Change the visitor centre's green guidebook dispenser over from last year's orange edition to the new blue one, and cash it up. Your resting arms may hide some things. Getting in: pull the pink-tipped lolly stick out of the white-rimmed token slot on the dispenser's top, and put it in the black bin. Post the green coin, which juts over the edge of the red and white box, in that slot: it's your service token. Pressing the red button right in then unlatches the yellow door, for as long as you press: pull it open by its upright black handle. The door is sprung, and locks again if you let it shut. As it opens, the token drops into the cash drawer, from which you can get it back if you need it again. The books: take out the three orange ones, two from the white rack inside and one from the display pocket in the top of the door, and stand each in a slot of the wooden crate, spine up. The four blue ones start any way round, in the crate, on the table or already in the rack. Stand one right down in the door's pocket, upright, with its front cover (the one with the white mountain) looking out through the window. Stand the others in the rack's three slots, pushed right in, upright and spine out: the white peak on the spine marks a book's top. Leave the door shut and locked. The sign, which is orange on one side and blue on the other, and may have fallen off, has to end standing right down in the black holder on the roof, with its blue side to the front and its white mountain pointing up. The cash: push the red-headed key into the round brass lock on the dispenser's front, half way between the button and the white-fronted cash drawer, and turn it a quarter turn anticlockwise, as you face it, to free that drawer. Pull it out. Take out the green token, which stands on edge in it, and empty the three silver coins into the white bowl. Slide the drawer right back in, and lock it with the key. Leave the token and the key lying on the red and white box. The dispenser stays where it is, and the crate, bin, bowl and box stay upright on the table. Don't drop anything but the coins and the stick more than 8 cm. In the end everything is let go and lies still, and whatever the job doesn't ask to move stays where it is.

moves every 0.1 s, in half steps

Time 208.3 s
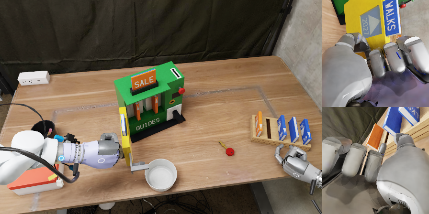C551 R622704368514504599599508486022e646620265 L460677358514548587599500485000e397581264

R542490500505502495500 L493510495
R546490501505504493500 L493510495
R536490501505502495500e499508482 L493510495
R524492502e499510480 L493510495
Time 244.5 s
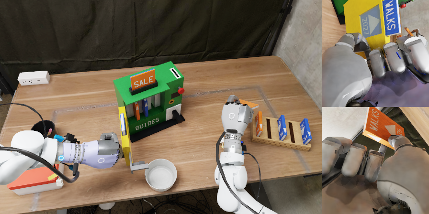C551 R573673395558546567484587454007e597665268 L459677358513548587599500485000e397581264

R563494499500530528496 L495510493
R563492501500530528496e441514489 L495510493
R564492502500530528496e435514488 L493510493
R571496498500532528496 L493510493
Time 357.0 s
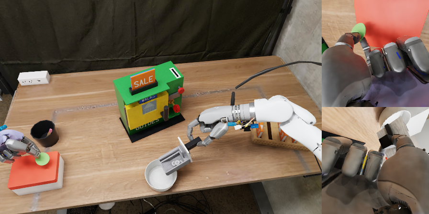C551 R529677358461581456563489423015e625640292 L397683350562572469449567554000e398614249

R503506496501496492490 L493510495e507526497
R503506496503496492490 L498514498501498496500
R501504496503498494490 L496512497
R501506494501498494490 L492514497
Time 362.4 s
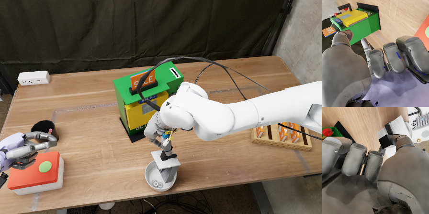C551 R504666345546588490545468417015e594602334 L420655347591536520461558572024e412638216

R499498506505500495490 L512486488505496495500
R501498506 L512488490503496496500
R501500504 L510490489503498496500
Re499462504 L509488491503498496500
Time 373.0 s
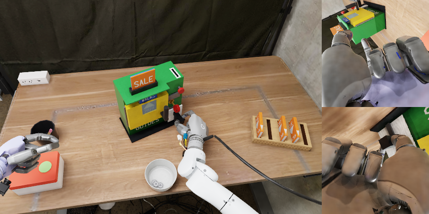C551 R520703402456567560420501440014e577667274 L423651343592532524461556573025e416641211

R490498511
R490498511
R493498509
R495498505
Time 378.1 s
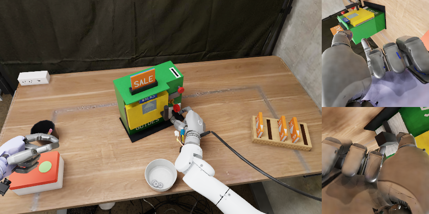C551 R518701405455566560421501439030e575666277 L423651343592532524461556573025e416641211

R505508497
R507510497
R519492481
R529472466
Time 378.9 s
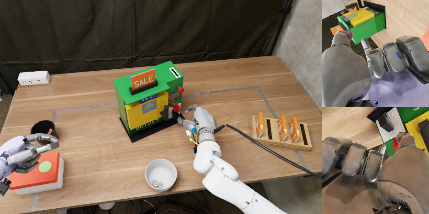C551 R522687395450573548432501427030e592665275 L423651343592532524461556573025e416641211

R490454500497480493500
R492480513501494496500
R490508511
R494512511
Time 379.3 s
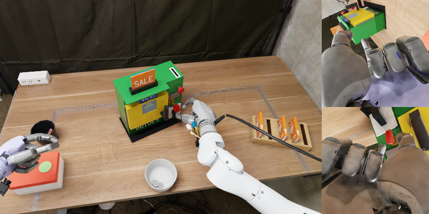C551 R520683397449574544436502423030e596663281 L423651343592532524461556573025e416641211

R497510510
R495510509498498500500
R497508508
R501506504e492504497
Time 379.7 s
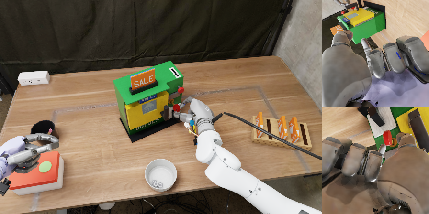C551 R518683399448574543437502422030e595662282 L423651343592532524461556573025e416641211

R504506501e493504493
R504508499
R508508499
R506506499
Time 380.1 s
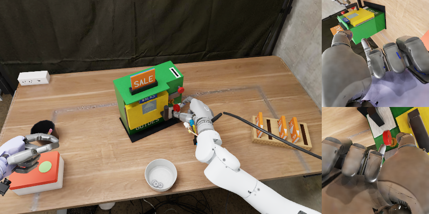C551 R518683399448574543437502422030e594663282 L423651343592532524461556573025e416641211

R506506499
R506506499
R506506499
R506506499
R504504499
R504504501
R504502501
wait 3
R495508507
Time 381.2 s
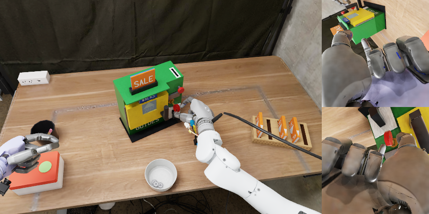C551 R519684399449574543437502422030e594663282 L423651343592532524461556573025e416641211

R489512517
R488508514
R488504512
R488506510
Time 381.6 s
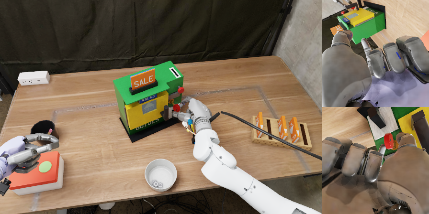C551 R517686402449574543437502423030e592663283 L423651343592532524461556573025e416641211

R488506512
R490504511
R493500507502500500468
R493498503502500500468
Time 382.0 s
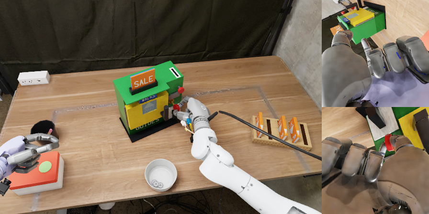C551 R517687404450574544436502423009e591663284 L423651343592532524461556573025e416641211

R494500499502500500494
R490498497502498502495
R490498499500498502495
R490496499492498515495
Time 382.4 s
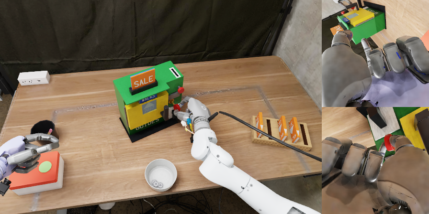C551 R517688404449574544436501423008e590663284 L423651343592532524461556573025e416641211

R490496499482498528495
R490494499481498532495
R490494499484498528495
R492496497481496530495
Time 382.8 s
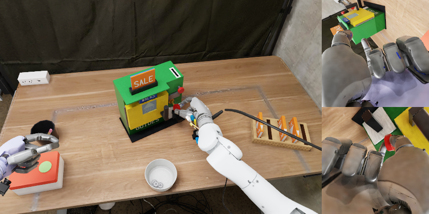C551 R517687404435568534438479424008e590663282 L423651343592532524461556573025e416641211

R492494497479496533495
R492494497481498532495
R492494497483498530495
R492494499484496528495
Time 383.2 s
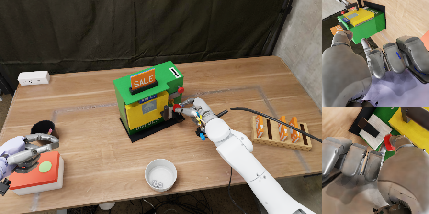C551 R517687404422557525445457428008e590664281 L423651343592532524461556573025e416641211

R492494499484496528495
R490494499481498530495
R490494499479500531495
R492494499478502527495
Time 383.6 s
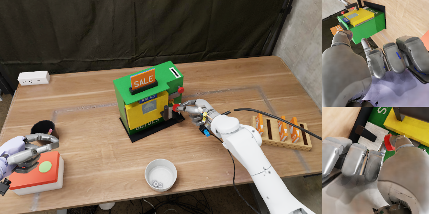C551 R517687404412544518455438435008e588664282 L423651343592532524461556573025e416641211

R492494499479504521495
R492496499475506519495
R492496499471508520495
R494496499473506518495
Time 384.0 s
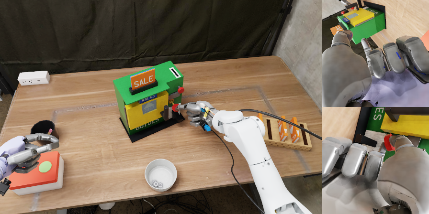C551 R517687404408536516461423450008e582663285 L423651343592532524461556573025e416641211

R496494499477504517495
R496494501475504519495
R496496501471504520496
R497494504468504522496
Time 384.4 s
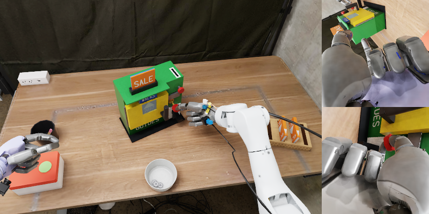C551 R517687403404527513471410467007e578660291 L423651343592532524461556573025e416641211

R497494504468502522496
R501494504471500518496
R503496505473500516496e545464549
R503498505473500516497
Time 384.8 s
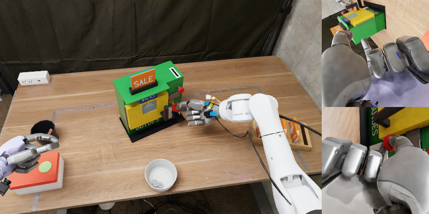C551 R516686403402515509484402486006e587654301 L423651343592532524461556573025e416641211

R501500504471498516497
R501500504474498514497
R503500505478496513497
R501500504481498519497
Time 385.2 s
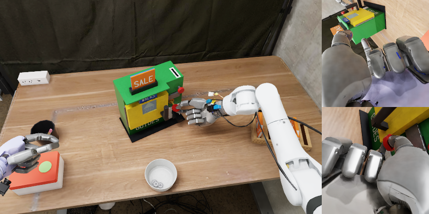C551 R517686403400504506496400504005e591647309 L423651343592532524461556573025e416641211

R501500504484498526498
R501498504491500517498e527480512
R500496502e519488507
R500496502
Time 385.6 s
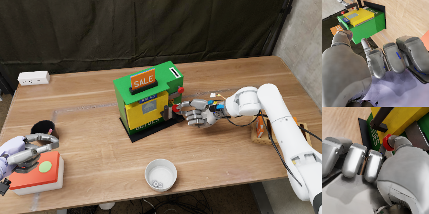C551 R517687403400495506505401510005e595644311 L423651343592532524461556573025e416641211

R500494502
R499494504
R500494502
R500494502
R500494502
R500494502
R500494502
R500496502
R500496502
R500496502
R502496500505500491498
R505496497511500479498
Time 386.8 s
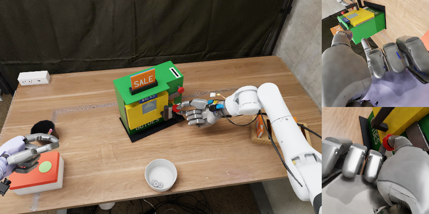C551 R517687403400501505500400507005e596645310 L423651343592532524461556573025e416641211

R505496493508500485498
R508498489e530500488
R511498483e541498486
R511502477
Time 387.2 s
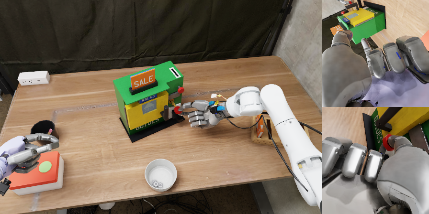C551 R519686400400505505496400505005e600646307 L423651343592532524461556573025e416641211

R517500466
R523500455
R527504439504498499498e567506447
R527508429509494497498e582498439
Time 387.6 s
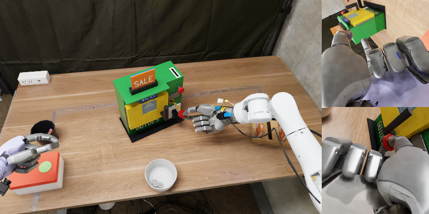C551 R523684392400503505497400502005e608648299 L423651343592532524461556573025e416641211

R520516434509494493498
R496504431513490494498
R488488429519488495498e552492451
R487482435521488497498e553484455
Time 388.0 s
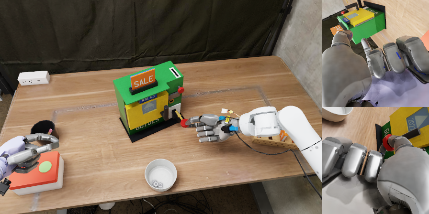C551 R523681379400506499494401489005e618647290 L423651343592532524461556573025e416641211

R470484443521486495498 L508496511498500498500
R451480450523484497498 L519492521496502499500
R451476464520486499498 L523488522
R449474474520488499498 L532482529498506502500
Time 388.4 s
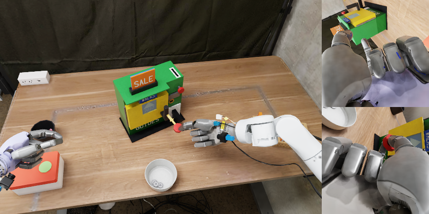C551 R515676372401509491494404473005e621647286 L426650347592532523462558572025e414640215

R442470481522488499498 L541482538496506501500
R438466481522488501498 L544478541498508502500
R438464483522488499498 L548476544496508501500
R436462484522488499498 L550476546494508501500
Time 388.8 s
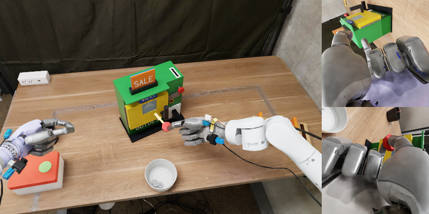C551 R504670369402512485496409458005e618648288 L435646354593533518465561571025e410638224

R433460486522486501498 L552474544495508503500
R435460486524486502498 L554474542495508503500
R435460486524488502498 L559474541493508505500
R436460484522488501498 L557474539495506505500
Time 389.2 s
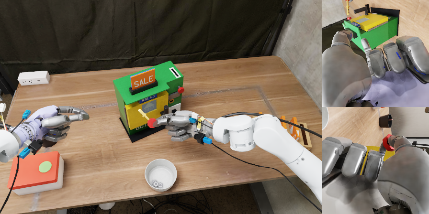C551 R492661367403514478500418443005e614649292 L445642362593536512466563570025e407635236

R442464485520490501498 L554476534495506505500e492490566
R451468489518492501498 L549482525495506503500
R459474490516492502498 L541484522497504504500
R467480491512494502498 L532486517497504504500
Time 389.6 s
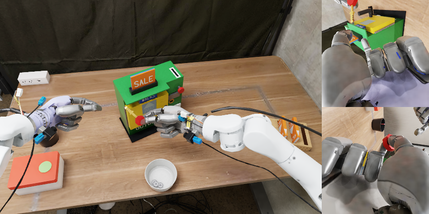C551 R484655365405516475505425434005e611649296 L453640367592538508467565568025e406634246

R475486492508496499498 L525490512
R479488495508496499498 L519496509
R484490498508496499498 L518502505e495492503
R484492496506498501498 L518506501e494490499
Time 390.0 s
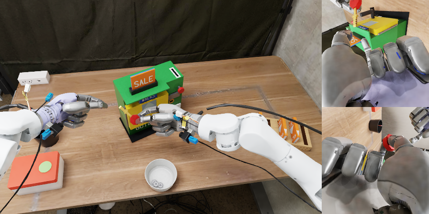C551 R480653364405518473506429430005e610649297 L457639369592539508467565568025e406633249

R484492496506498501498 L514506500
R484492496 L514506500
R486492498504498501498 L516506500
R490496499 L512504500
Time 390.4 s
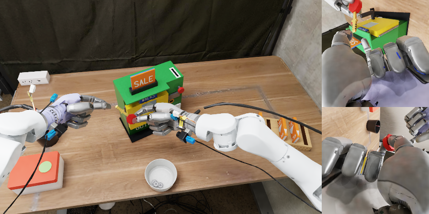C551 R478651364406518473507431428005e608649298 L459640369592539508467565568025e406633250

R494500499 L508502499
L502500500e494490499
Le494490499
hold
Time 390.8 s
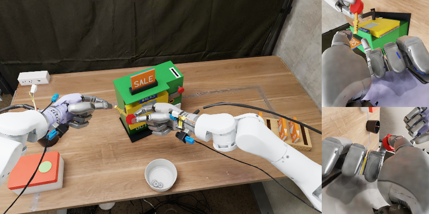C551 R478651363406518472508431428005e608649298 L460640369592539507467565569025e405632250

hold
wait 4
L514506502498500498500
L524510504498498498500
L528510500
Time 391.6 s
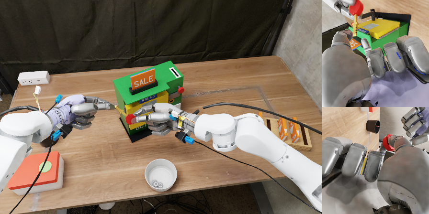C551 R477651363406518473508431428005e608649298 L462642369592538508467566568025e406633251

L518502499
L514502500498498498500
L514502502e496490501
L520504501e492486501
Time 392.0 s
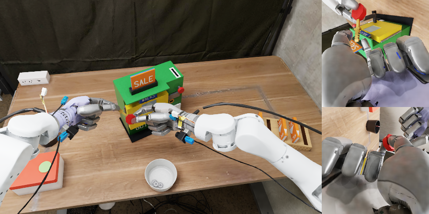C551 R477651363406518473508431428005e608649298 L466643369592537509467567567025e407634251

L514504502500500500500
L514506502
L514502502498500498500
L510500500
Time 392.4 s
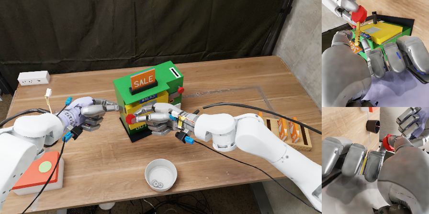C551 R477651363406518473508431428005e608649298 L468644370593537509467567566025e407634252

L504498501e494492497
L502498500500500500474e493490495
L498500500500500500474
L500498500
